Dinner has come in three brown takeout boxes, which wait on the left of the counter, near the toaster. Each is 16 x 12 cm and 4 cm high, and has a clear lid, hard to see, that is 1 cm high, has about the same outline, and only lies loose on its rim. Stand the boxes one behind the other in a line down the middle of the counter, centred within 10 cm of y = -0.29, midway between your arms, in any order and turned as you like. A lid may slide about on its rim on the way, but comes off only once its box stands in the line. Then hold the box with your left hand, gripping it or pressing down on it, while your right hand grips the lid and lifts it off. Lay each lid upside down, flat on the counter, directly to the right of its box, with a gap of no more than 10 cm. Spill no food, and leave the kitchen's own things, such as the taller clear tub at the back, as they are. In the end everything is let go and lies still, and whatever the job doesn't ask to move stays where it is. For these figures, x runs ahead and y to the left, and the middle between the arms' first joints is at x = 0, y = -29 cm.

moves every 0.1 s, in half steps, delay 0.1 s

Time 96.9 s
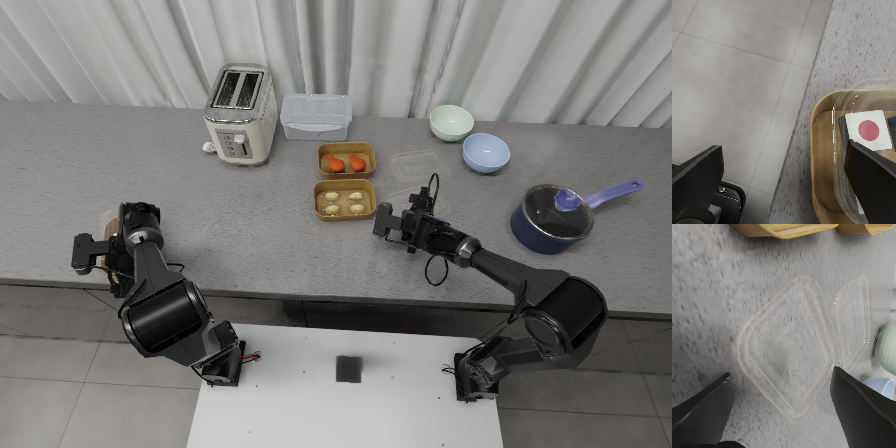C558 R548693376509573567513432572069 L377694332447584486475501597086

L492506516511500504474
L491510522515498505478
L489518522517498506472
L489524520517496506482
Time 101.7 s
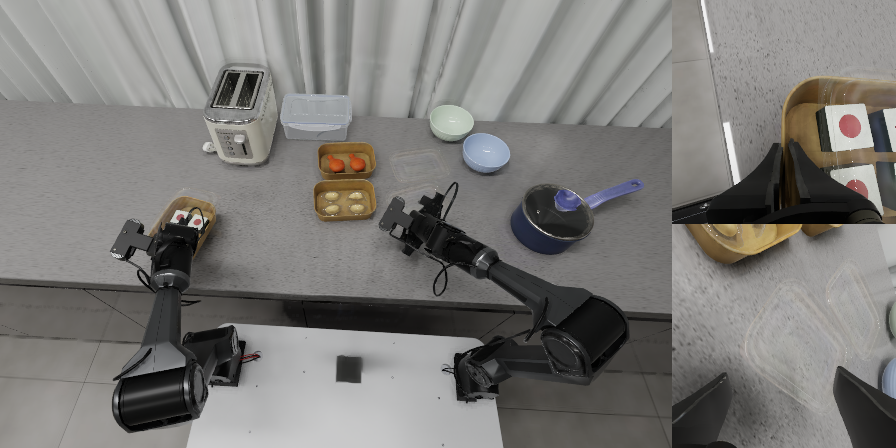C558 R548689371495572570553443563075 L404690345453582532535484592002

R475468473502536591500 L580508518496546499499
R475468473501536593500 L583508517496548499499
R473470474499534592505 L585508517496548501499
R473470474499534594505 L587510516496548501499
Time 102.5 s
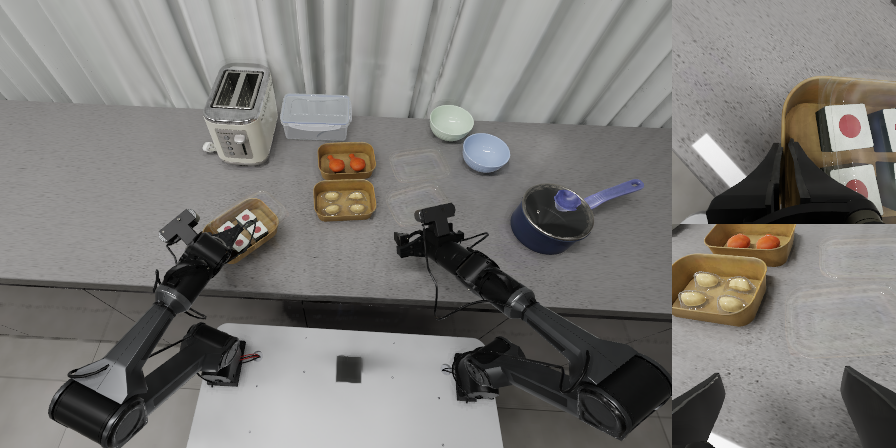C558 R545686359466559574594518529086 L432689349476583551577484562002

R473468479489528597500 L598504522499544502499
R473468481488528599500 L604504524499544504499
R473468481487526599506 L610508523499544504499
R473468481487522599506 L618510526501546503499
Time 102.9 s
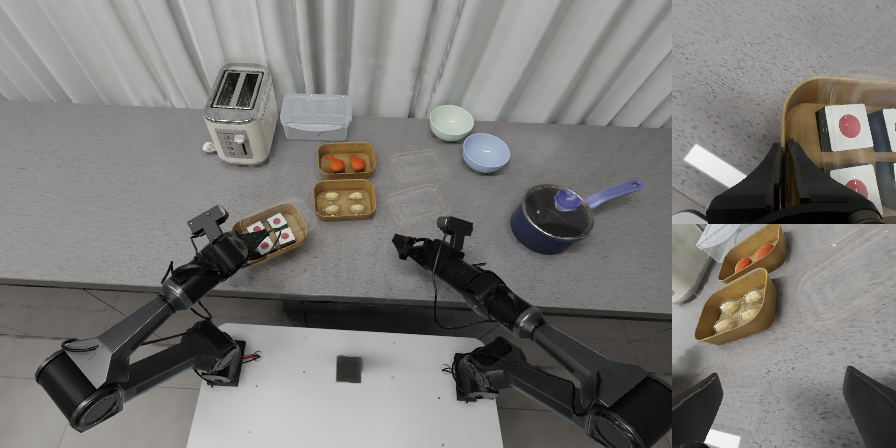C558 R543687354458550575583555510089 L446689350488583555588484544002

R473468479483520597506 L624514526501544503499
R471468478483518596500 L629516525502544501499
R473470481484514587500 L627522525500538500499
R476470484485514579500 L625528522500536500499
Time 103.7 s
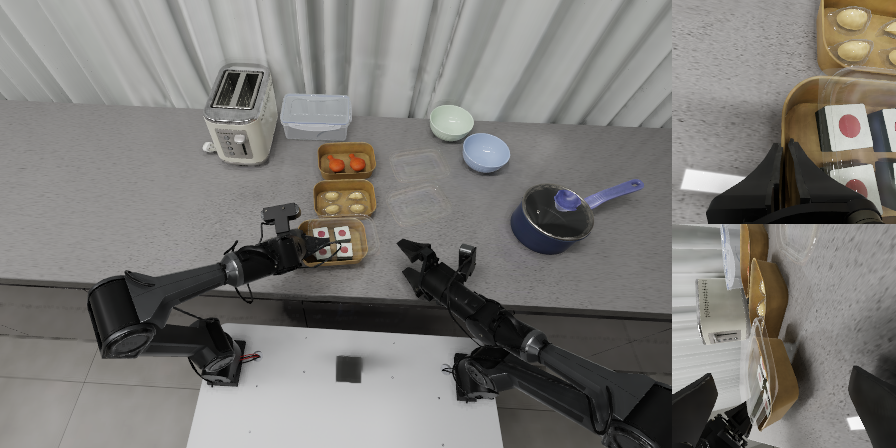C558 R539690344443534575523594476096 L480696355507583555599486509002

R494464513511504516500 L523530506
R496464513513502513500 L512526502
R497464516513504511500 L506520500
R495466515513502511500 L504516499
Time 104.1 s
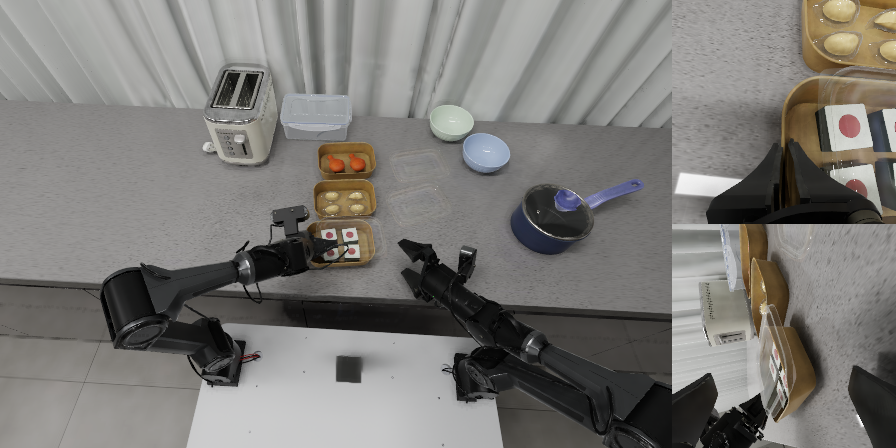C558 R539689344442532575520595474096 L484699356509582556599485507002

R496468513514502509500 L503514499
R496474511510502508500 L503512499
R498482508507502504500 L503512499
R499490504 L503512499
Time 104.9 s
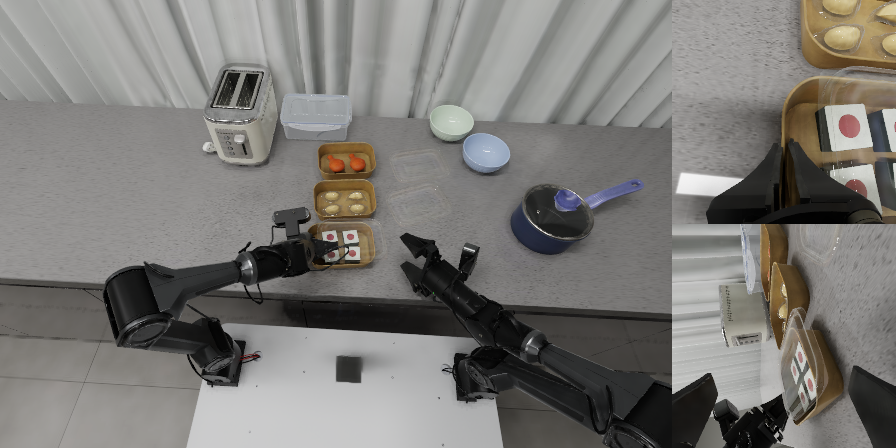C558 R539685346442525578515597480096 L484700356509583556599485506002

hold
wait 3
R494504506 L500502500
R485506514501500503500 L500504500
R472506527 L500506500
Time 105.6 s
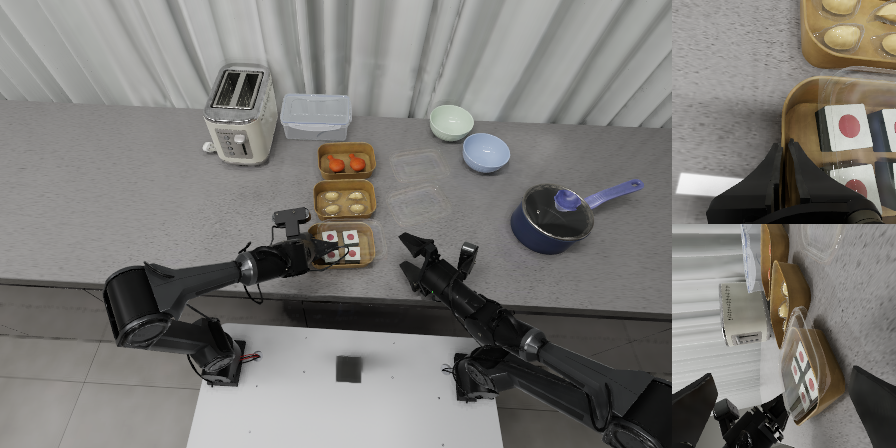C558 R538685346442525578515597480096 L484701356509583556599485506002

R463504534504502506500 L500506500
R464500541504502506500 L498506499
R467498542503502503500 L498504499
R472494541 L498504499
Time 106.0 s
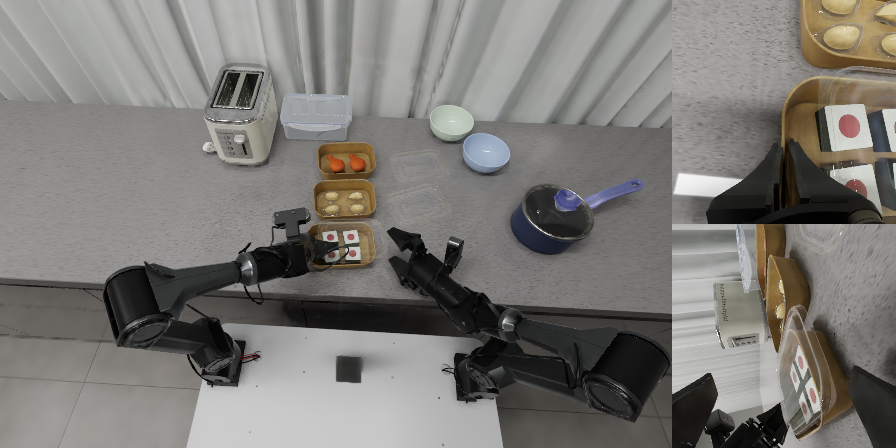C558 R531688353442525578515597480096 L484701356510582556599484506002

R472494539 L498504499
R479494533 L498504499
R485492527 L498504499
R493490515503500503460 L498504499
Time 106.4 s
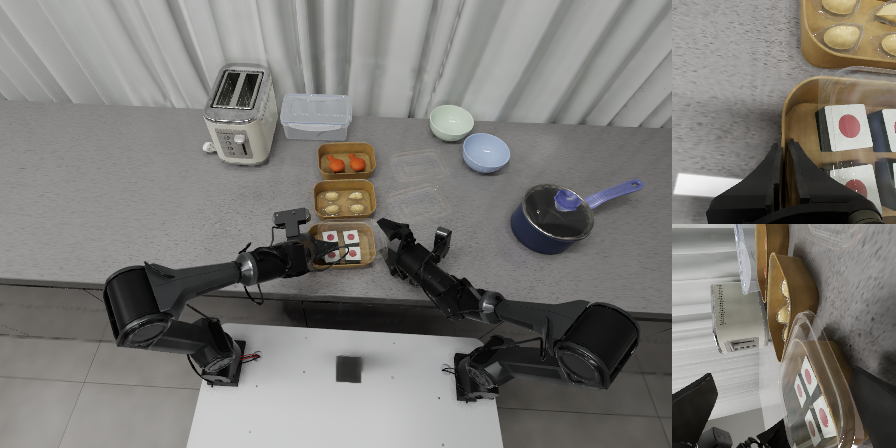C558 R527689359443526578515597479096 L484701356510582556599484506002

R498490506503500503460
R502488501503500503460
R504488499503500503460
R504486499503500503460
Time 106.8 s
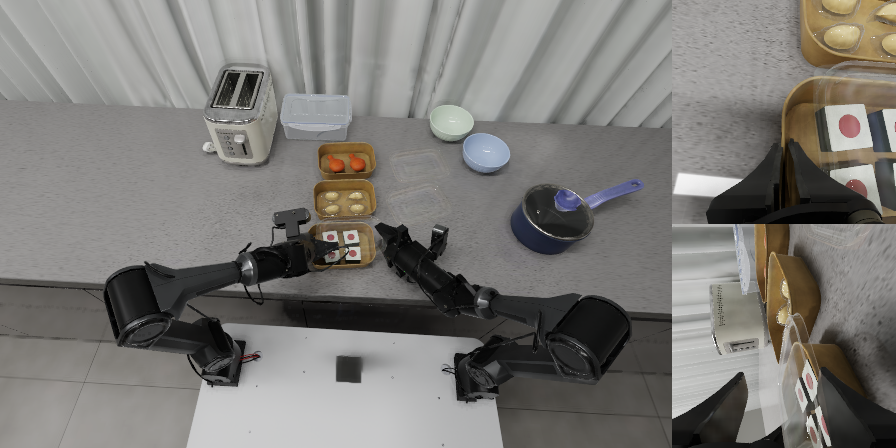C558 R526689360443526578515597479042 L484701356510582556599484506002

R504486499503500503466
R503488499503500503482
R503494499502500501490
R503496499502500501490
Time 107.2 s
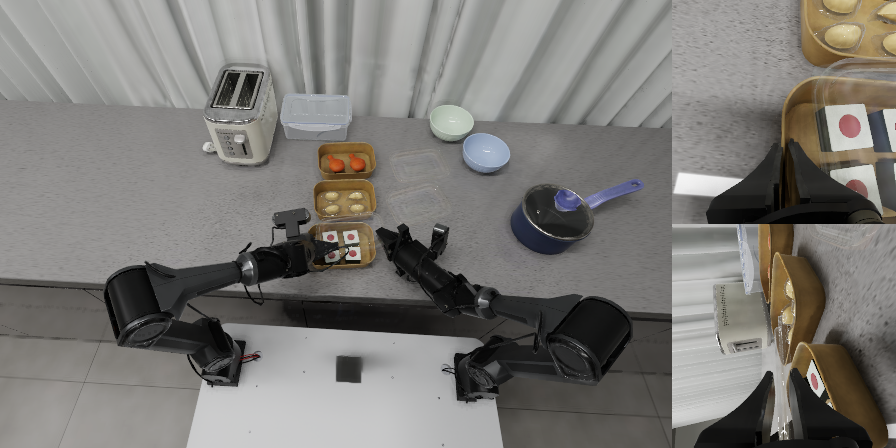C558 R526688360442524578514597480010 L484701356509583556599484507002

R503498499502500501491
R509490497504502501491
R514484496508502501491
R529470495515506499491
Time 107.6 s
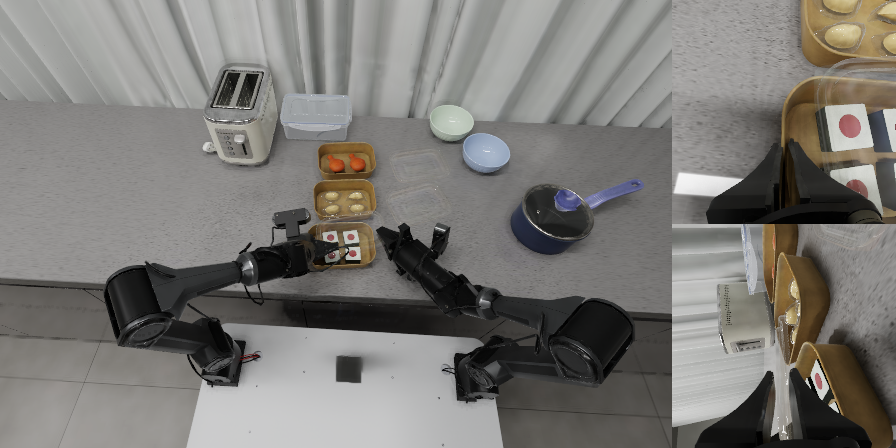C558 R527686360442522579513598482009 L484701356509583556599484507002

R540462494520508496491
R551462492519512494491
R559466492515514494491
R561472493506516494491
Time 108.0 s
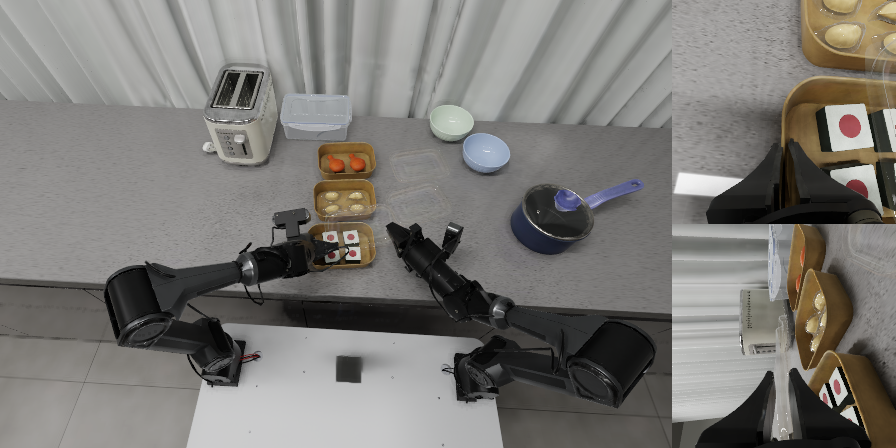C558 R532679359445514583513599493009 L484701356509583556599484507002

R555480493500516494491
R537494495496510494492
R528494499493508496492
R519492500493506496492
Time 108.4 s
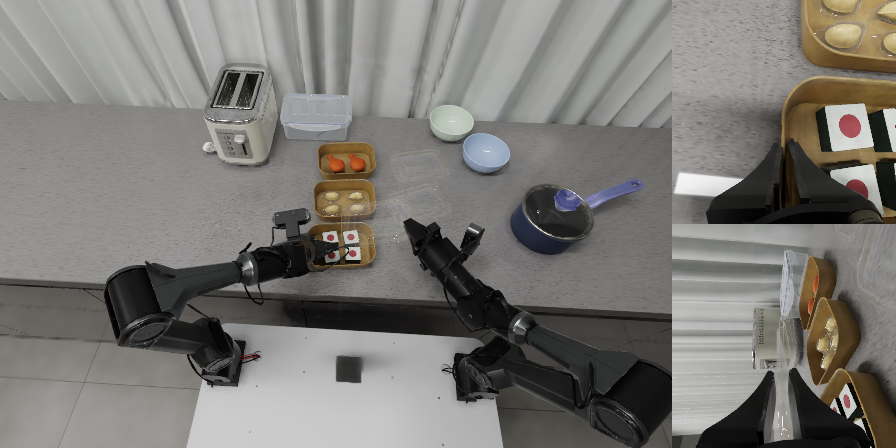C558 R541673357452511587514599495009 L484701356509583556599484506002

R513486500495504496492
R511484504494504498492
R510488503494504498492
R505496504
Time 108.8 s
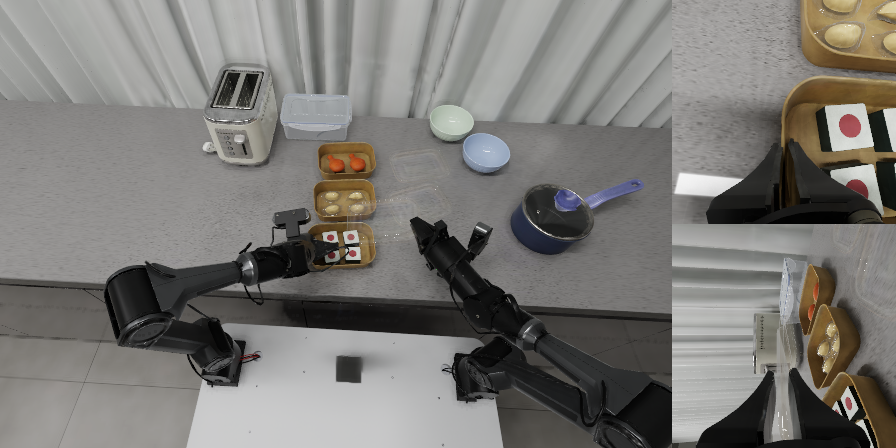C558 R543670357454513588514599493009 L484701356509583556599485506002

R503496503
R503494505
R505490504496502499492
R503492505
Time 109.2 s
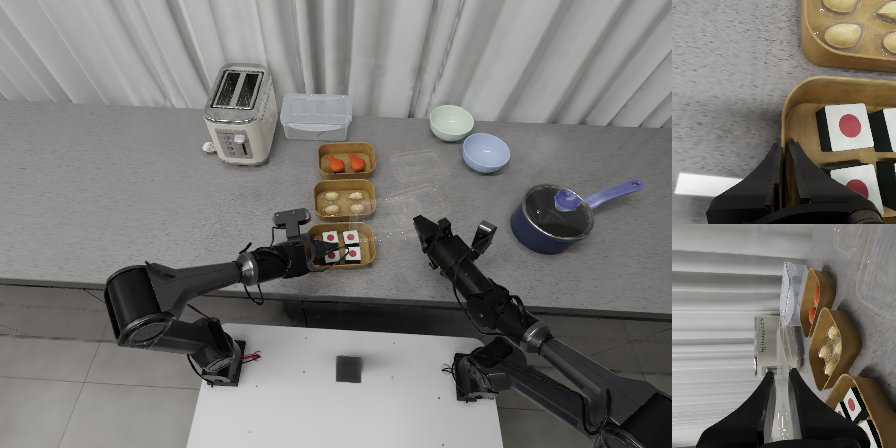C558 R545669357455514588514599492009 L484701356509583556599485506002

R501498504
R498502506
R496504505
R496504505
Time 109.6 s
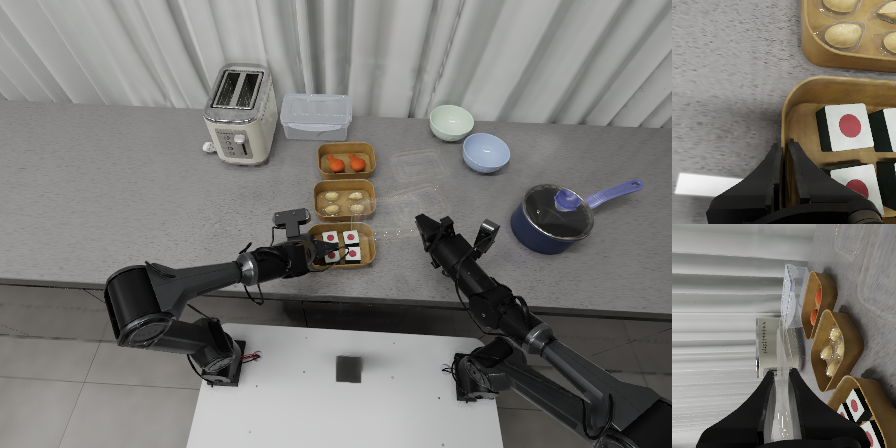C558 R545668357456514589514599492009 L484701356509583556599485506002

R496504505
R496504505
R497506503
R497506501
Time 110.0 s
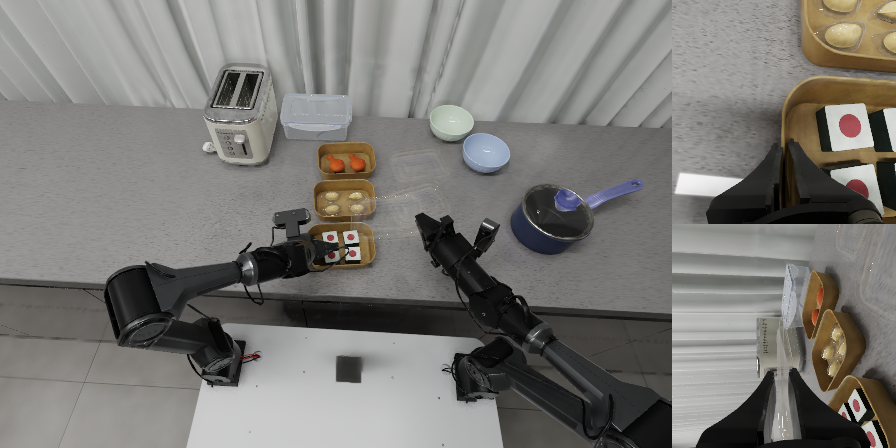C558 R545667357455514588514599492009 L484701356509583556599485506002

R497506501
hold
hold
hold
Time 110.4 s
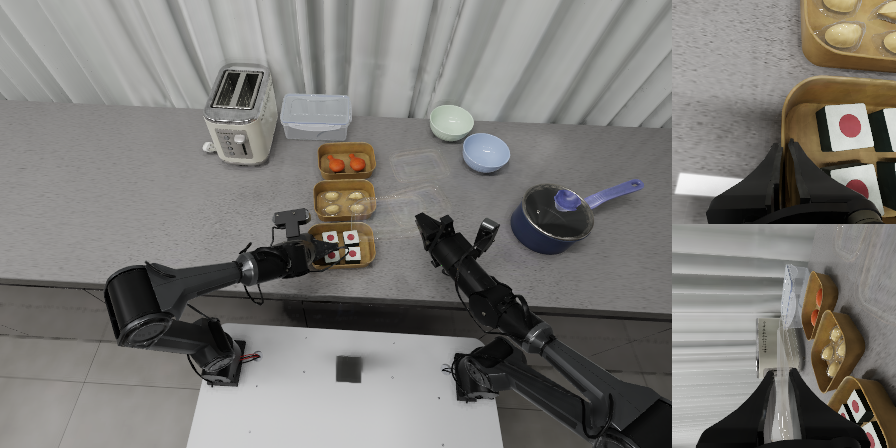C558 R545667357456514589515599491009 L484701356509583556599485506002

hold
hold
R501490498504498487492 L500500500500500500523
R503480499511496474492 L500500500500500500523
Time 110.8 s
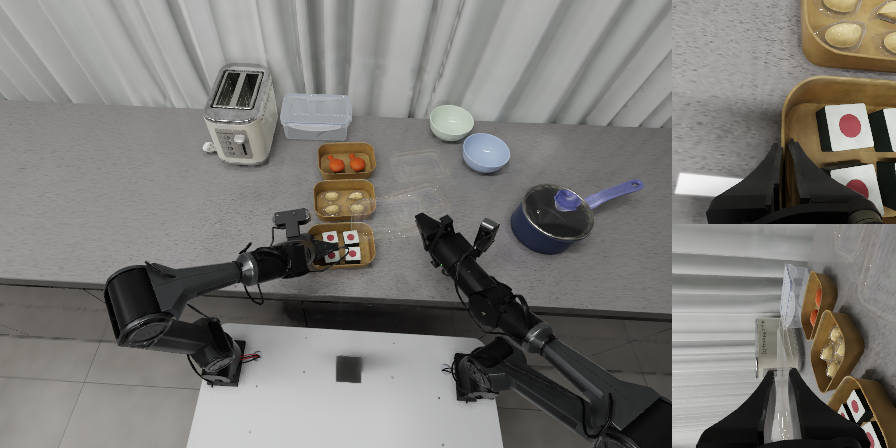C558 R545667357456515588515598491009 L484701356509583556599485506006

R504466493522490444492 L501498503501500498516
R508456488532486420492 L501494503
R511452478539482401492 L499482502
R514456475539482393492 L497468501
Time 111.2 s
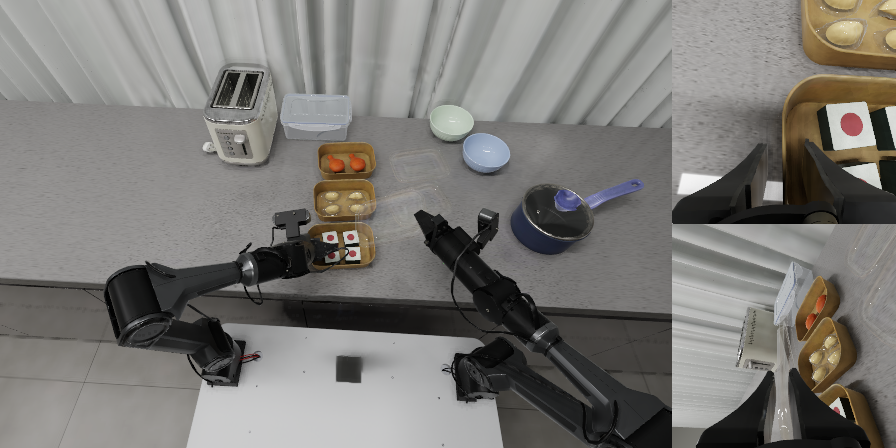C558 R545661356454519587550586507009 L484702356509583555599486505024

R516472470538480390492 L491442501501498498505
R518482466536478390492 L489420501501496496505
R514498463532474389492 L484408499500496494500
R514508463530472390492 L478406495500496494500
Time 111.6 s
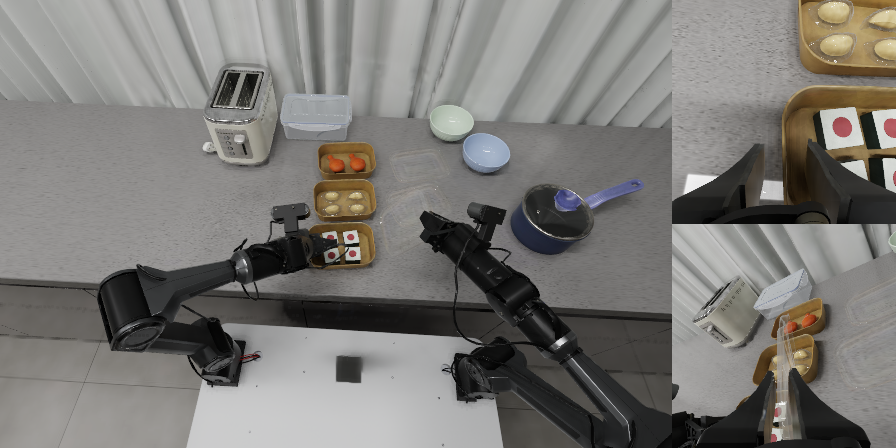C558 R546657351456530585587539531009 L482693356507583555599488505029

R516522463528468389492 L465418491500498494500
R518532466525468390492 L452430486500498494500
R516544470525464390492 L441446487502498494500
R517552474525464392492 L437456486502498492500
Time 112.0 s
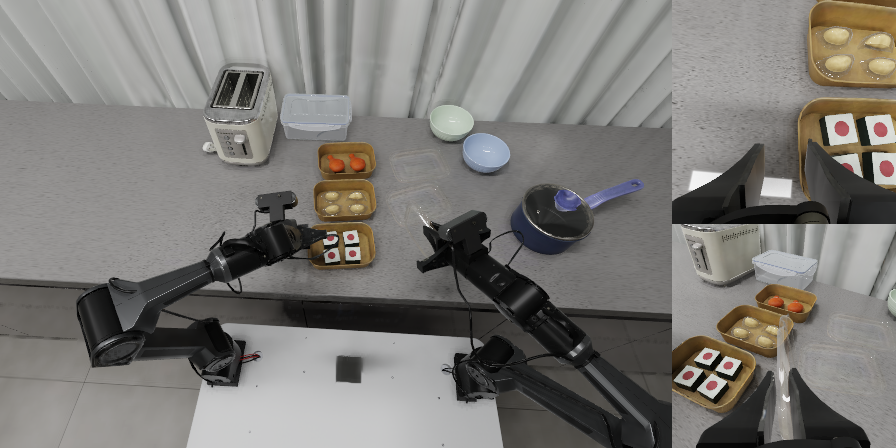C558 R546660345459543580582479553009 L475682354507583555599488505029

R520560479523464392492 L451468490502498492500
R522570484523464392492 L463480492
R526578492521468391492 L482490496
R526590498520470387492 L496494499
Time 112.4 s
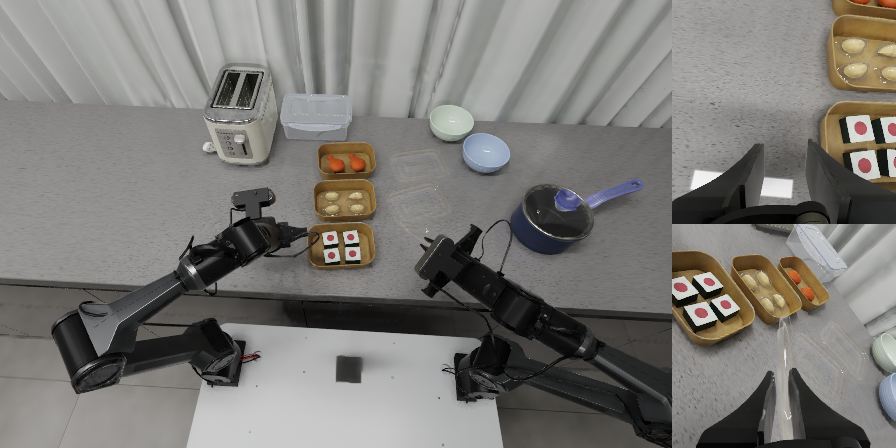C558 R545667340464553577541435564009 L467678352507583555599487506029

R528596505517478404492 L504494501
R530596510515486421492 L506496502500500494500
R534584513512498449492 L508494502500500494500
R535574514510506470492 L508494502502500494500
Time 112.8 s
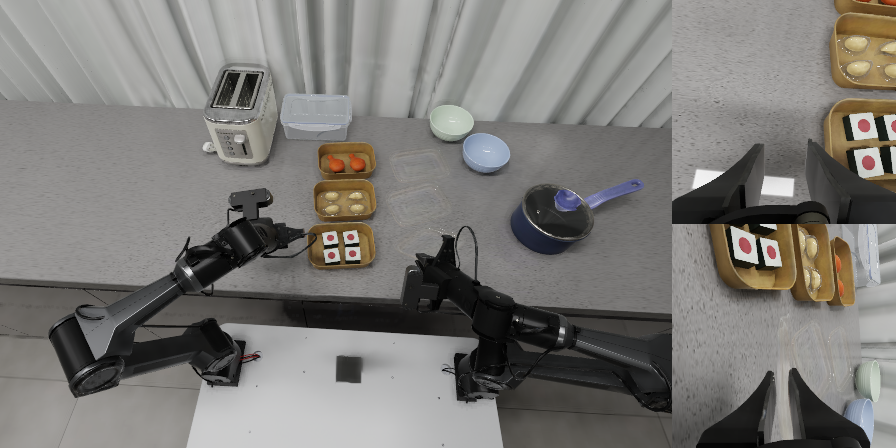C558 R544682338474561575500422563009 L466679351507584554599487506029

R533550515508510484492 L507494504502500494500
R531532514508512488492 L507494504
R533520515508512488540 L507494504
R537518514506514487540 L505496504
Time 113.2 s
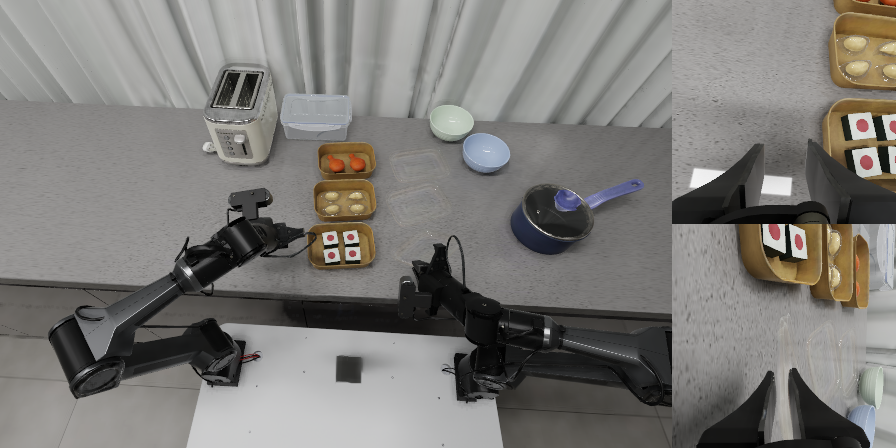C558 R544687338474560575498422562017 L467678352509583554599486506029

R541520511506514487540 L503496503
R542520507507514485533 L503496503
R544522506507512485519 L502496501
R549522505505512485507
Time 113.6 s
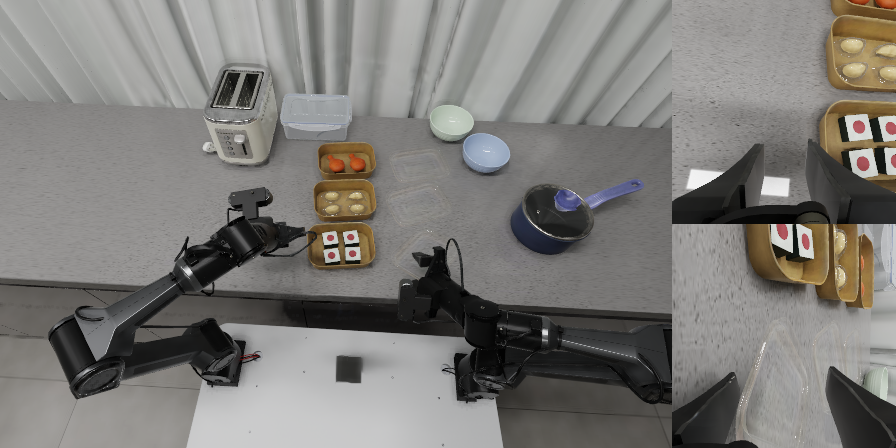C558 R543690337472561574497423563069 L467678352509583555599485506029

R556520502499512483500
R558518496494508481500
R562518491486506479500
R563518487482506477500
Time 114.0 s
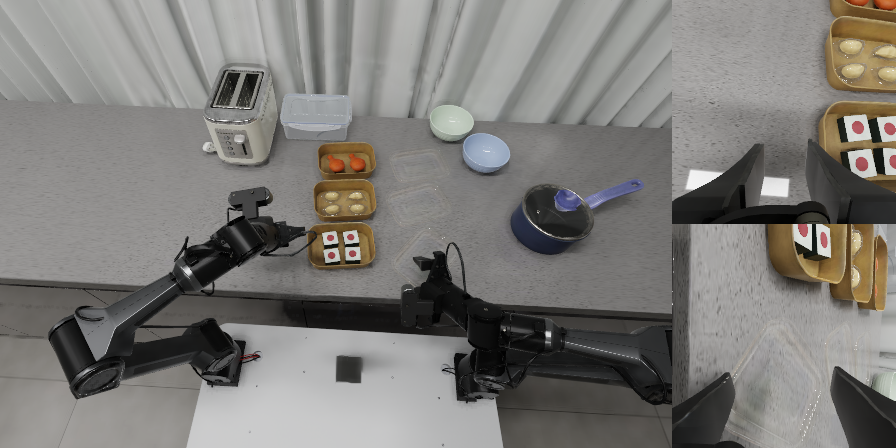C558 R546692334473566570493426567070 L467678352509583555599485506029

R552496490489504488500
R542480493496504499500
R538458500505508510500
R533444502511510518500
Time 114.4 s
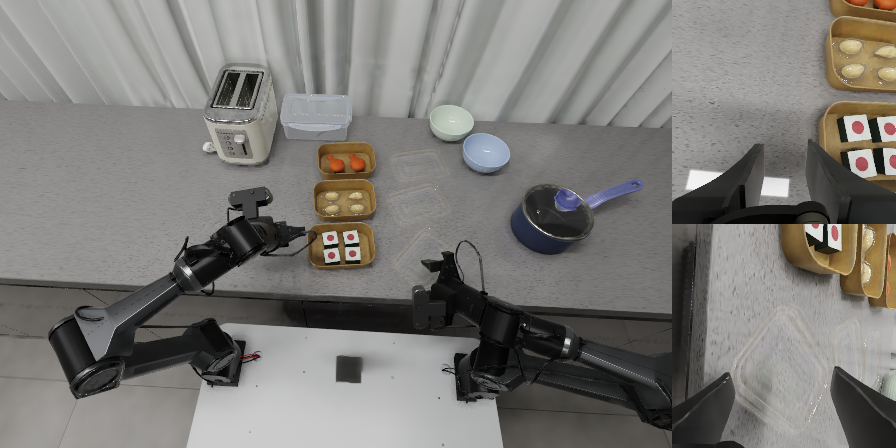C558 R549689332470568566492429570070 L467678352510583555599485506029

R530450506511512516500
R530464506509512511500
R527488507503512503500
R525500508501510498500
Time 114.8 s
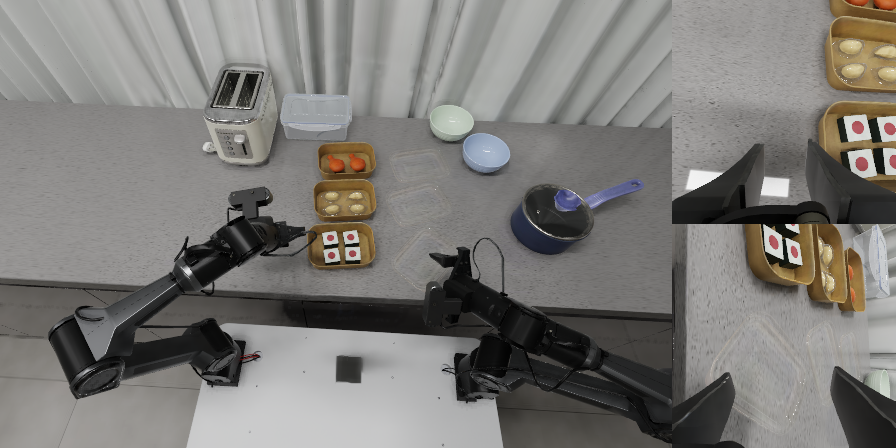C558 R550680332462560570502424565070 L467678352510583555599485506029

R523506507500510494500
R521508507500510494500
R517508506499510496500
R520508509499510496500
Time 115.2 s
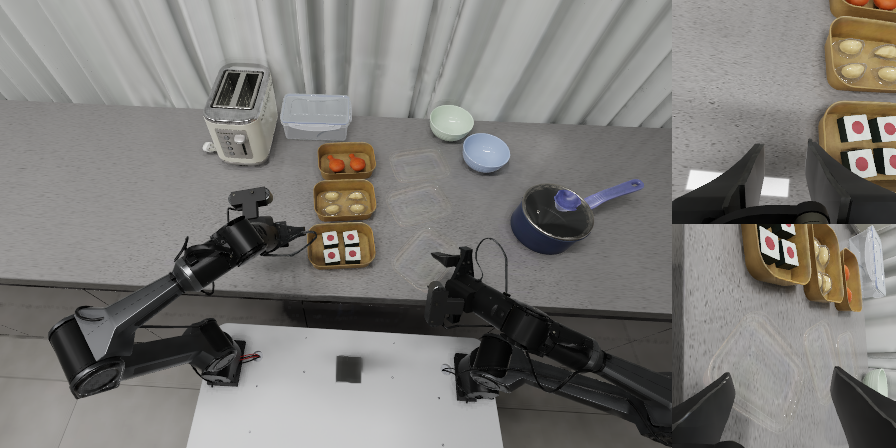C558 R551680332462559571503424565070 L467678352510583555599485506029

R518508508500508494500
R513506504500506494500
R504506499
R502506501
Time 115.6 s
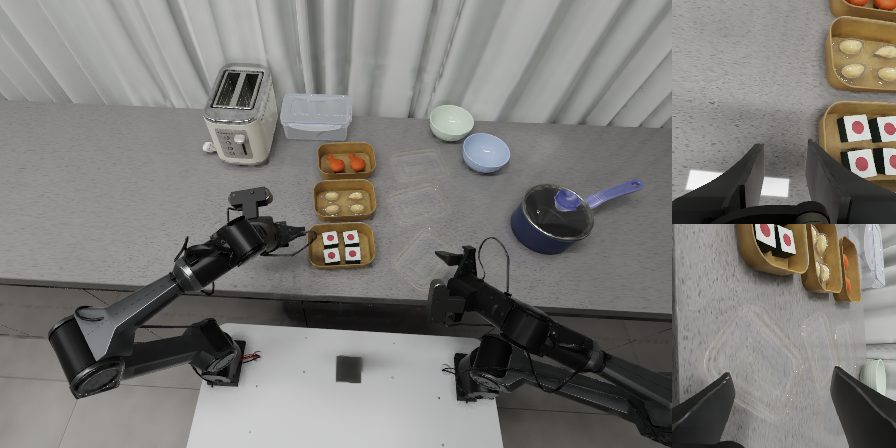C558 R553680332465560572503424565070 L467678352510583555599485506029

R504504501
R502504501
hold
hold
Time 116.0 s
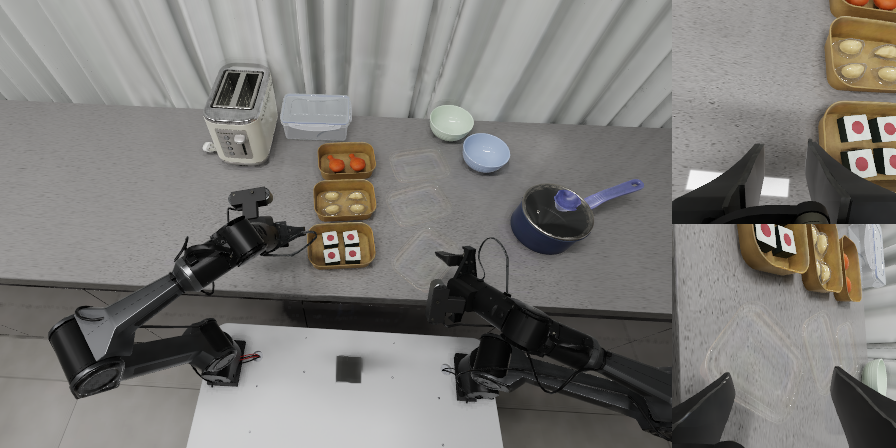C558 R553680333466560572504424565070 L467678352510583555599485506029

hold
hold
hold
hold
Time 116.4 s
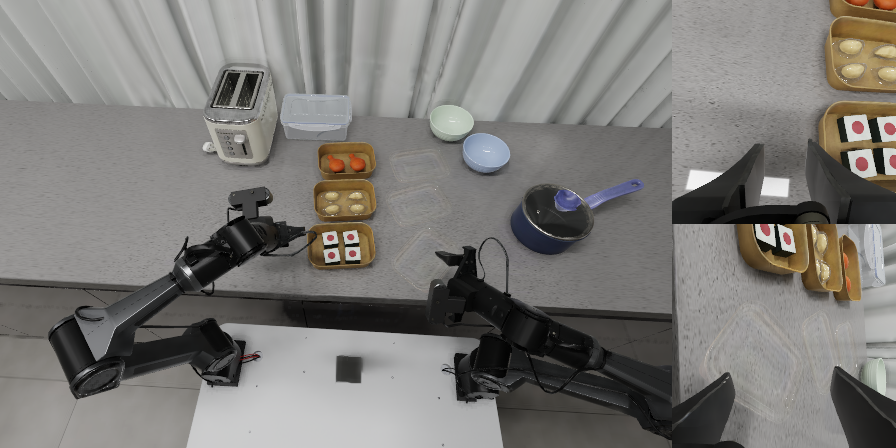C558 R553680332466560572504424565070 L467678352509583555599485506029

hold
hold
hold
hold
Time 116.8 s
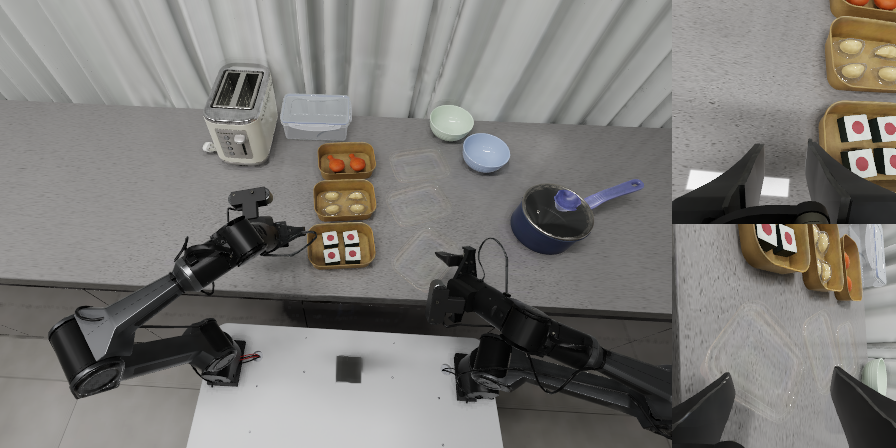C558 R553680332466560572504424565070 L467678352509583555599485506029

hold
hold
hold
hold
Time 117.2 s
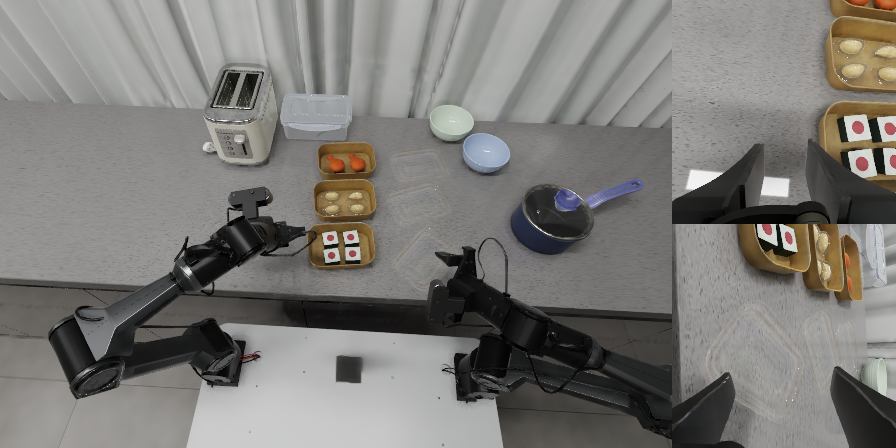C558 R553681332466560572503424565070 L467678352509583555599485506029

hold
hold
hold
hold
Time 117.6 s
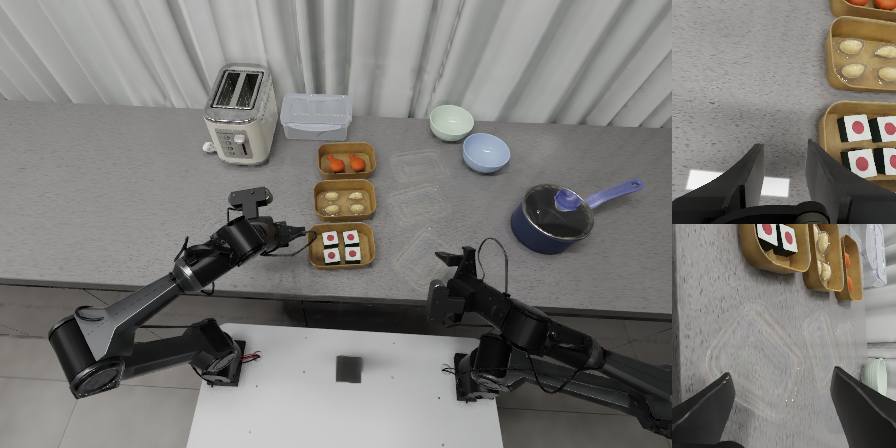C558 R553681332466560572503424565070 L467678352509583555599485506029

done
